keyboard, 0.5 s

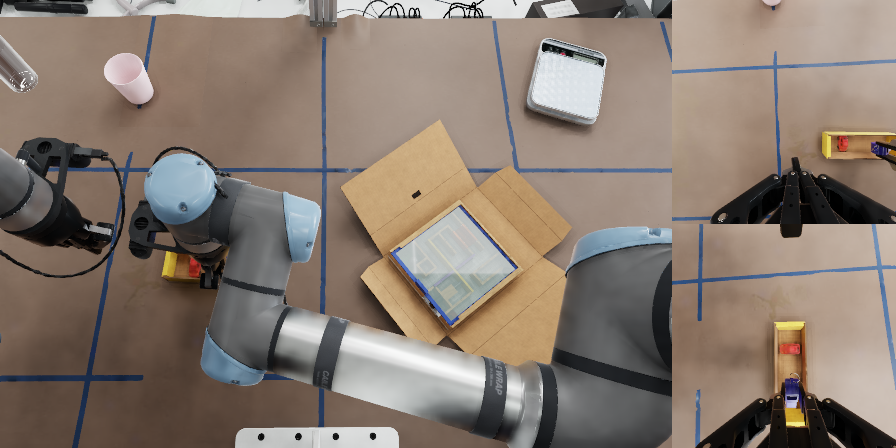R -193 737 202, -8 100 0, 5 1 100, 22. L -383 676 210, 0 100 0, 100 0 -5, 0. Camera 792, 1 94 35, 100 -1 0

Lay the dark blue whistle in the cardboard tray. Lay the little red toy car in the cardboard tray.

R> z15 L> a1 x1
